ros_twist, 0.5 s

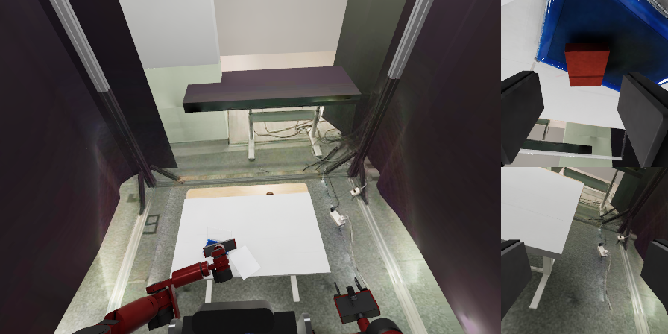R 286 -442 100, 93 -1 -37, 9 -96 28, 78. L 513 122 66, 54 8 -84, -23 97 -6, 51. Camera -77 -47 1226, 70 0 -71, -3 -100 -3

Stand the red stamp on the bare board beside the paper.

right_twist: {linear: {x: 0.000, y: 0.000, z: 0.000}, angular: {x: 0.00, y: 0.00, z: 0.00}}
right_gripper: {position: 0.078}
left_twist: {linear: {x: 0.015, y: 0.006, z: -0.046}, angular: {x: -0.06, y: -0.01, z: 0.01}}
left_gripper: {position: 0.022}
